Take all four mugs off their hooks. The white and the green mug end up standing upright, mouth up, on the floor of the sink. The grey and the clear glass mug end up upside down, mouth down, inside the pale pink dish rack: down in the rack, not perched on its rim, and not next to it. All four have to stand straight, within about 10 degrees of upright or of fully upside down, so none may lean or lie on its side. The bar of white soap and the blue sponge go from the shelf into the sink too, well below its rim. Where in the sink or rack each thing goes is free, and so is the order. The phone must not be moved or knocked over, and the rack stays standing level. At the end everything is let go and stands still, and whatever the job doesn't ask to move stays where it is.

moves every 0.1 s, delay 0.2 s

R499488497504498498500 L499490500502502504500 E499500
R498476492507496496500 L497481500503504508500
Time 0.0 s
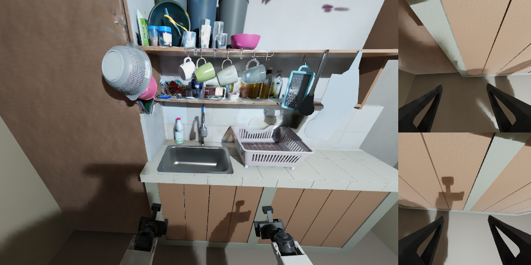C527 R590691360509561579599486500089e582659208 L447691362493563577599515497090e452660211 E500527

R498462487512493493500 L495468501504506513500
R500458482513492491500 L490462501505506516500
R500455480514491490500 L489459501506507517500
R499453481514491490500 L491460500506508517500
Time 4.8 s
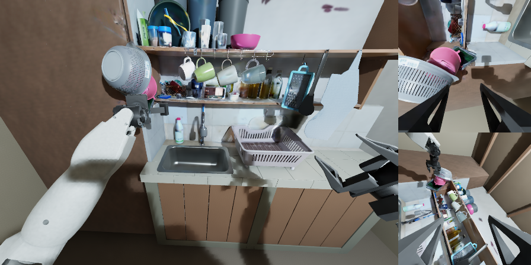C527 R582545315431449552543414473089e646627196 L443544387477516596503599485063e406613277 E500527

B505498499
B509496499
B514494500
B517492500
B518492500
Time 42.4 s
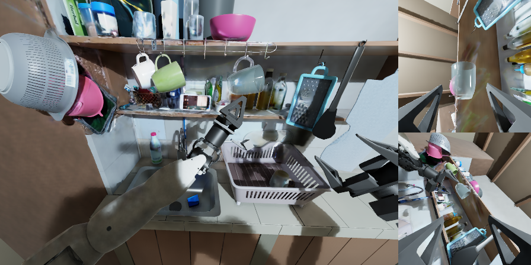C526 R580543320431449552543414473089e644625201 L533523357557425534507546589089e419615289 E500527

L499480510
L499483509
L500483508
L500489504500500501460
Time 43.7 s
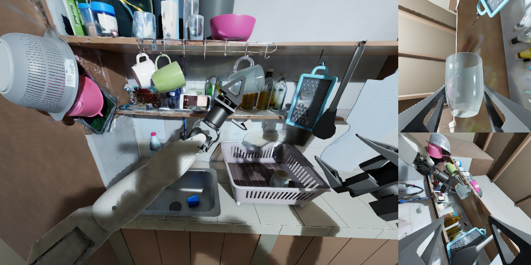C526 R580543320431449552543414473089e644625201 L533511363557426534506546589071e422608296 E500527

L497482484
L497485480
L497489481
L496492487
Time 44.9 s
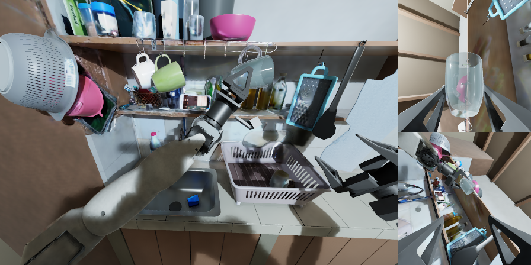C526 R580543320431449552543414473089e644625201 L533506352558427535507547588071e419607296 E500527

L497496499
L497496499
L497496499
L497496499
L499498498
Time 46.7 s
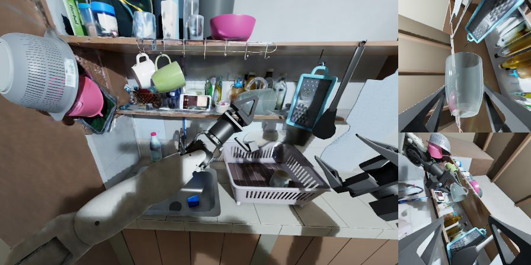C526 R580543320431449552543414473089e644625201 L540526354572444542491552585071e413606292 E500527

L513529516496497516490
L513529517496497516490
L513529517496497516490
L513529517496497517490
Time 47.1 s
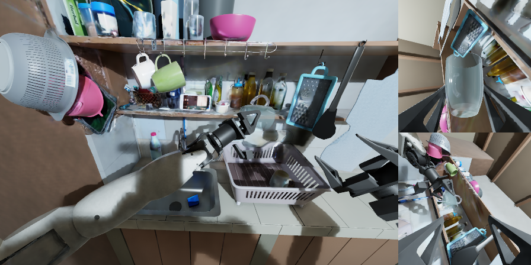C526 R580543320431449552543414473089e644625201 L546538360581465547476553581071e410601294 E500527

L513528516496497516490
L513527516497497516490
L514528516497498516490
L516528515496498516490
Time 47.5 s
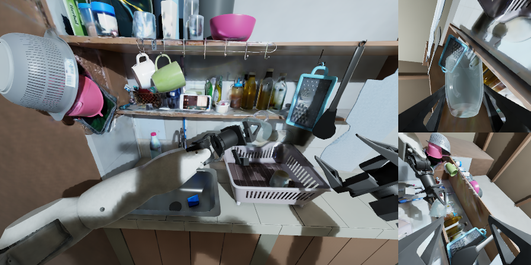C526 R580543320431449552543414473089e644625201 L550552367584488553459550576071e411597297 E500527

L515527516496497516490
L516526515496497516490
L516526515496498516490
L516526515496498515490e522493514
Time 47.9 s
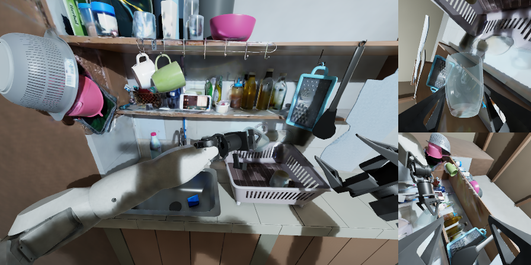C526 R580543320431449552543414473089e644625201 L555565373582511556445543572071e415592301 E500527

L516526516496498515490e524493514
L517528515496497516490
L517529515496497516490
L517526514496498515490
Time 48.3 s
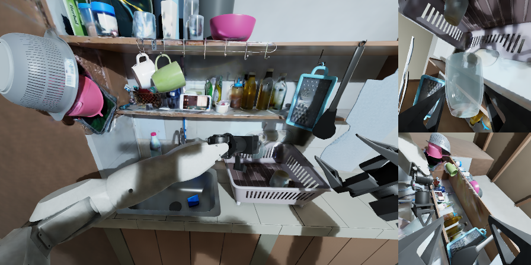C526 R580543320431449552543414473089e644625201 L560578379575532558434533567071e422589306 E500527

L517526514496498516490
L516528514496498515490
L516528512497498514490
L514530511497498513490
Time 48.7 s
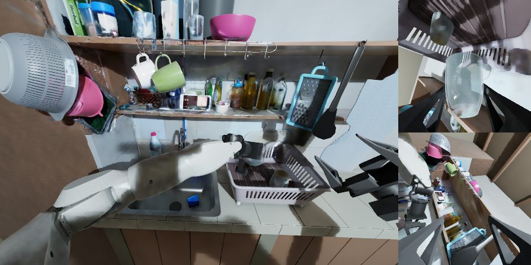C526 R580543320431449552543414473089e644625202 L565591385563552558425521563071e432586311 E500527

L512532510497498512490
L511533509497498511490
L509534508497498510490
L509533507498499510490e521491506
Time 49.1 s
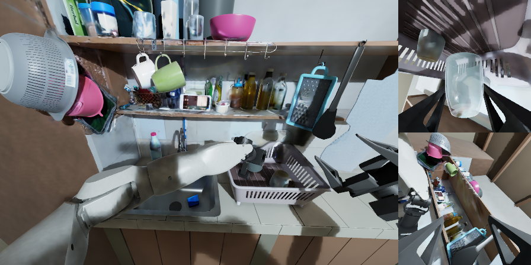C526 R580543320431449552543414473089e644625201 L569604389552564557421510560071e442584314 E500527

L508529506498499509490e518489506
L505517507499499506490
L505509506500499503490
L502511504
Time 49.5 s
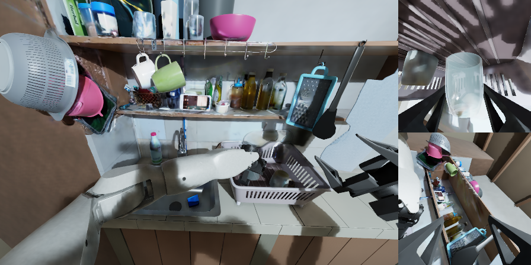C526 R580543320431449552543414473089e644625201 L571618391542572555419502559071e449583316 E500527

L501515502500500503490e505494502
L501514501e503493503
L500505503
L502499503
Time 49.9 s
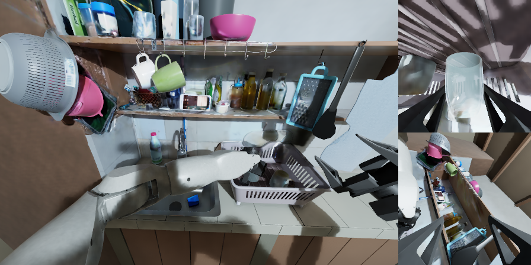C526 R580543320431449552543414473089e644625201 L572623392540574555419500559071e452582316 E500527

L501501503
L501505502
L501508501e502496501
L501510500e502497501
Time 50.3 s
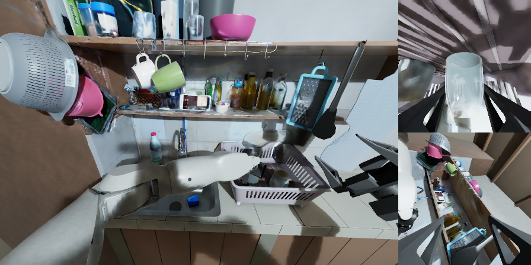C526 R580543320431449552543414473089e644625201 L572625393540574555419500558071e452581316 E500527

L500505500
L499505500500499501520
L499504500500499501520
L499505500500500501519
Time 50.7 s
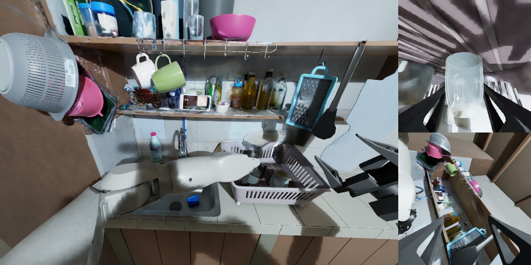C526 R580543320431449552543414473089e644625201 L572626393540573556419500558071e452581316 E500527

L499505499
L499505499
L499504499
L500503500
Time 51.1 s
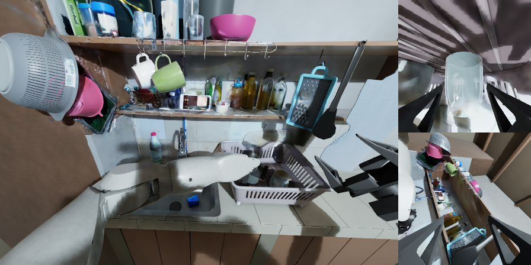C526 R580543320431449552543414473089e644625201 L572626393540573556419500558089e452581316 E500527

hold
hold
hold
hold
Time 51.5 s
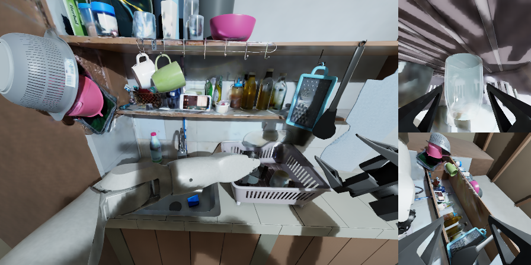C526 R580543320431449552543414473089e644625201 L572626393539573556419499558089e453580316 E500527

L499487499
L499473499499499500500
L497462498
L495454500
L489458497
L485464495500499499500e481475503
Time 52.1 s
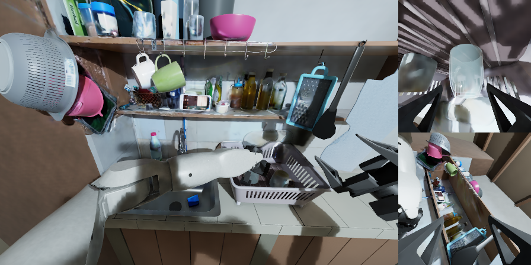C526 R580543320431449552543414473089e644625201 L573618392539574555418500558089e452577317 E500527

L482466492499499497500e476476501
L480463493500498496500
L476467492499496490500
L474476489496494486500
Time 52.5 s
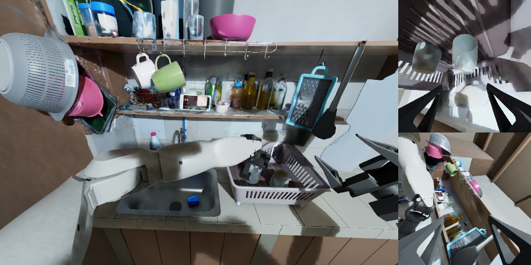C526 R580543320431449552543414473089e644625202 L568605388540574554418503557089e445570318 E500527

L470483486494493484500
L467490484494492484500
L468491483494492483500
L468490483493492483500
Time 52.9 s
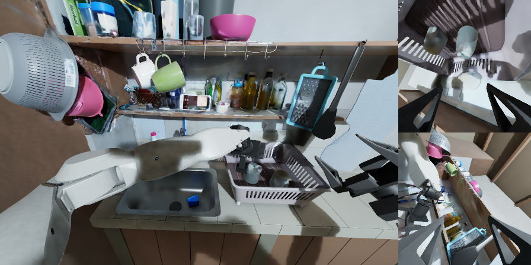C526 R580543320431449552543414473089e644625202 L560592384550567555416522550089e432571315 E500527

L469487484493492483500
L469487484494492483500
L469488483494492482500
L469489482494492482500
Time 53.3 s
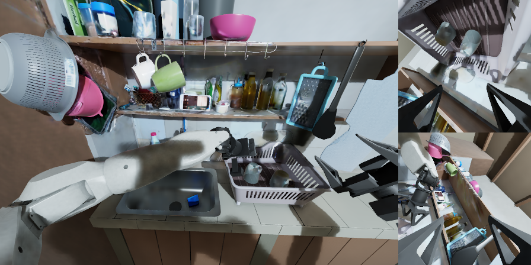C526 R580543320431449552543414473089e644625202 L549586377560559555420546538089e417577308 E500527

L469490483494492483500
L469489483494493483500
L470488483494493483500
L469488483493492483500
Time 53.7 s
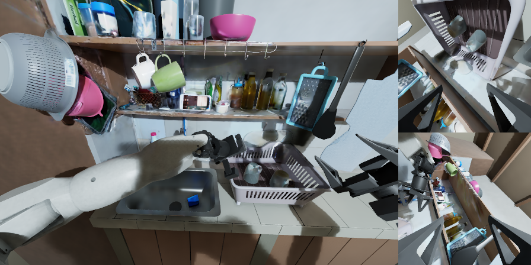C526 R580543320431449552543414473089e644625202 L539580370568547557431568526089e405583299 E500527

R488498505504499498500 L469489483493492483500
R476496510508499496500 L470489482494492483500
R468492514512499494500 L468492483494493484500
R472488513512500495500 L467494482494494484500
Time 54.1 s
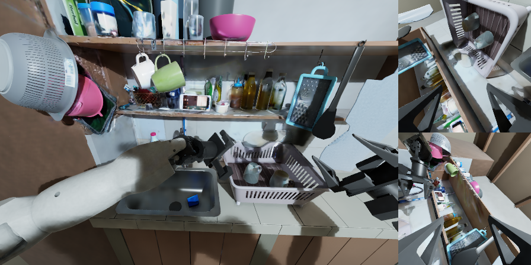C526 R577544322430449550542414471089e644625204 L528573364572534560449585513089e394587289 E500527

R481489509509500497500 L477499490496496491500
R479490509509499497500 L476503490496496492500
R476492511510500497500 L473501487494497489500
R481494510508500497500 L478499490497498492500
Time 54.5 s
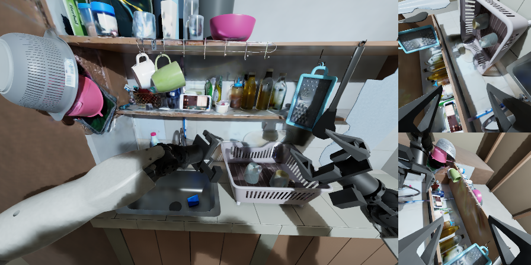C526 R566542326426448542536416460089e643627218 L517570358574525563465594503089e384590278 E500527

R481490509509499498500 L473508492496497495500e481502471
R475491512510499497500 L470506489495498491500
R466491515512499495500 L464508485494499489500
R468487515513499496500 L460514487494498492500
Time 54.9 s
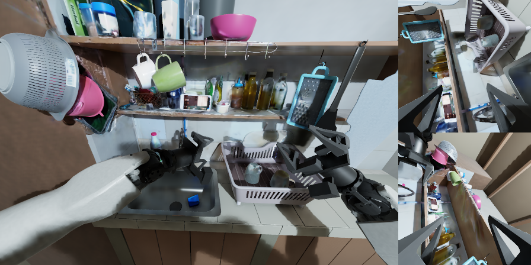C526 R557541330423448536532419451089e639629229 L509568354575518563478598498089e377590268 E500527

R468487515513499496500 L461513487494497493500
R468488515512499496500 L462509486494497493500
R468488514512499496500 L462510487493497495500
R468489514513499496500 L461510488493497496500
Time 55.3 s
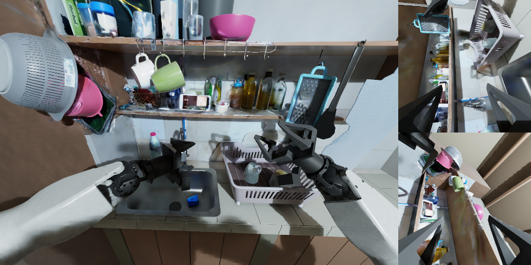C526 R544539336418449527527425439089e631631245 L495571349576512564492599490089e367585252 E500527

R467489514513499496500 L461508488493497496500
R467489515512499496500e484489538 L461508488493496497500
R467489514511499496500e487485537 L461508489493495498500
R468488515512500496500 L462507489492495498500
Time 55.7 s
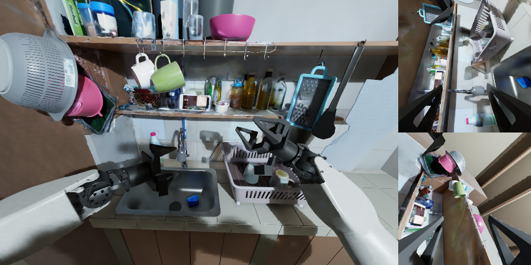C526 R530537341414451517523435428089e623630259 L481574345575513565501598480089e359573238 E500527

R469488516512500496500 L462507489492495499500
R466488515512499496500 L462506489492495499500
R464490514512498495500e484480535 L462507489492495499500
R467489514512499496500e486478534 L462507489492496499500
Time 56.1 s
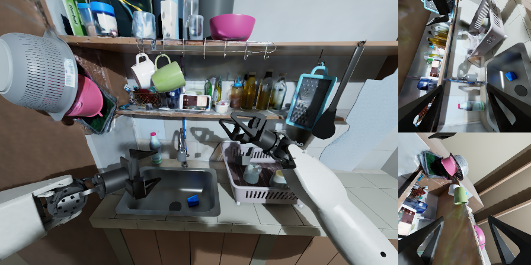C526 R517535347411456510519445418089e617625272 L467576341571517568507595469089e355557224 E500527

R481490510508500498500 L476504493495497500500
R485490509506500498500 L479502495496497500500e503470485
R481494508506499498500 L480503495496497498500e503472487
R478495509507499497500 L477507493494497499500
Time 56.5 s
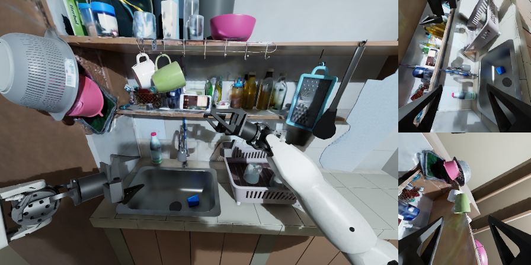C526 R506533352408460503517455412089e612619283 L455578338568522570511591461089e354542214 E500527

R485493504505499499500 L480506495496497501500
R489493505504500499500 L486500497498499500500
R490496504504500499500 L489500497498499499500
R490497505503500499500 L489501498
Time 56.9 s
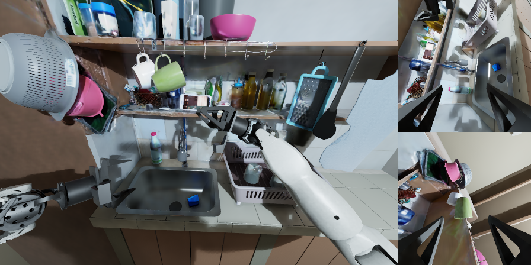C526 R500532354407463499516461409089e608616288 L448580336566525571513589456089e355534210 E500527

R491496503503500499500 L490500498498499500500
R491497503e498492508 L491499498
R492496502503499499500 L491500498499498500500
R493497503503499499500 L491500498499498500500
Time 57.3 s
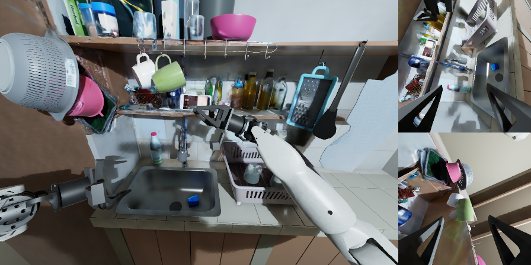C526 R497532356406465498515464408089e606614290 L445581335566526570515587454089e356531208 E500527

R495496503 L493499499
R497497502 L496498499
R497498499 L498498500
R498499500
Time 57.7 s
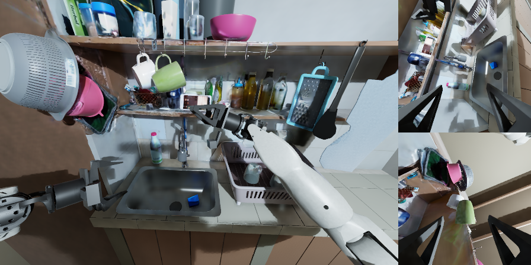C526 R495531357406466497516466407089e606611292 L443581334565527571516587453089e356529207 E500527

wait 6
R492489502
R483478505
R476468507
R473463505501499502500
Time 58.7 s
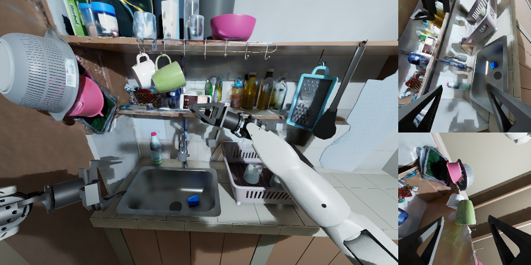C526 R493529358406466497515466407089e604610294 L442581334565527571516587453089e357529206 E500527

R477469505
R481475504
R486480503
R489483504
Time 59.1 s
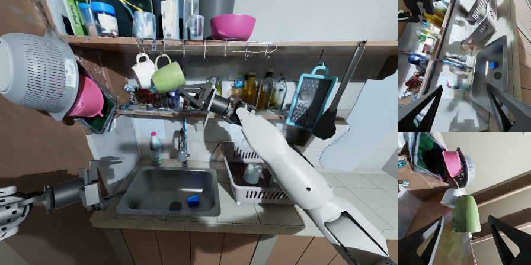C526 R484517361407464496516468407089e595604302 L442581334565527571516587453089e357529206 E500527

R491484503
R491485503
R494491501499499500460
R497497500499499500460e502494503
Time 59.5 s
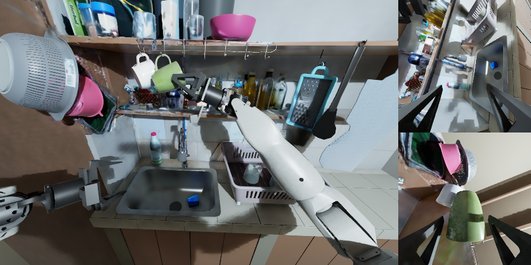C526 R480511363407464497516468407089e590600305 L442581334565527571516587453089e357529206 E500527

R500501500499500500460e505497501
R501501501500500500460
R502501501500500499460
R501501501500500499460
